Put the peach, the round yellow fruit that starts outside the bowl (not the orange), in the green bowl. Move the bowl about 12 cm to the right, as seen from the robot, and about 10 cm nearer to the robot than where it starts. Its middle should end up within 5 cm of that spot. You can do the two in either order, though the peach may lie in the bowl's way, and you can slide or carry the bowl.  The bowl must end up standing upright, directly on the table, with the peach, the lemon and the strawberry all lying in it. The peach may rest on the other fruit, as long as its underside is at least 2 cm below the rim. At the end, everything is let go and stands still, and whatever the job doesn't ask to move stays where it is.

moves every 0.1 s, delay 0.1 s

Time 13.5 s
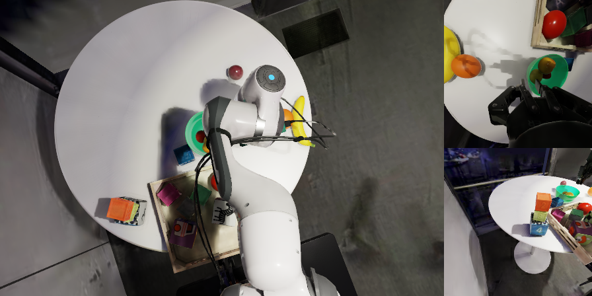C583 R507763304479597492409478465032e525655197

R494530500
R494531501
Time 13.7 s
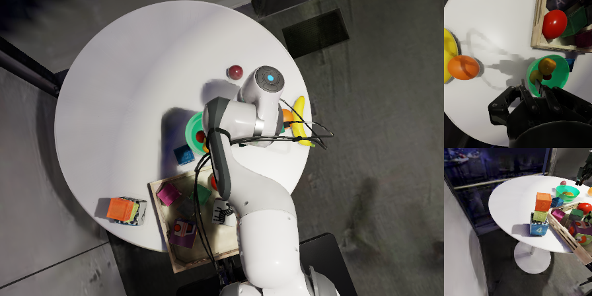C583 R506765303479597490409477465032e524656198

R495530502
R497521503
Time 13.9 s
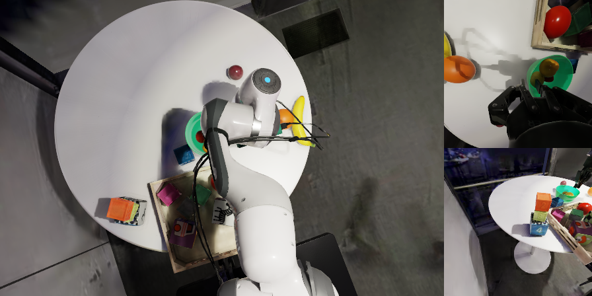C583 R505770303479597489409477465032e524657199

R499513503503500499500
R500507503503500499468
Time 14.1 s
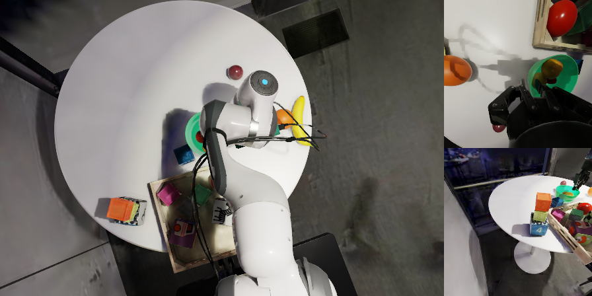C583 R505773302479597489409477465032e523659200

R500503503503500500468
R500502503503501500471
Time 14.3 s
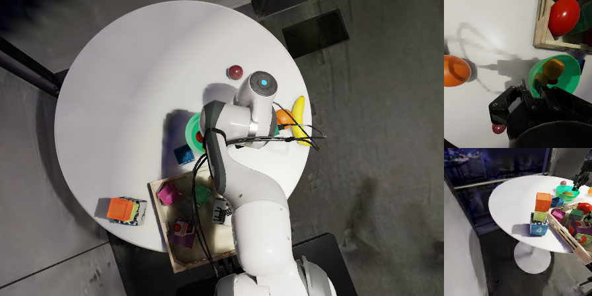C583 R504774302479597489409477465024e523659201

R500503503503501500481
R500503503503501499491
